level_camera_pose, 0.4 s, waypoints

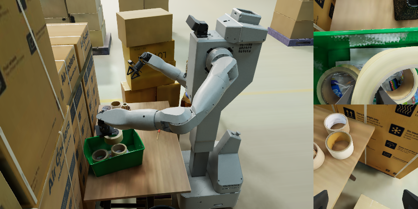R -226 940 1805, -66 65 -39, -51 0 86, 79. L -309 963 1077, -12 91 40, 95 0 31, 25. Camera 1161, 0 56 83, 100 0 0
R443735701434565461449500586079 L423741519488591540595500531025

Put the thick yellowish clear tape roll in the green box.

R443735701434564461449500586080 L418747512485591539594500535000
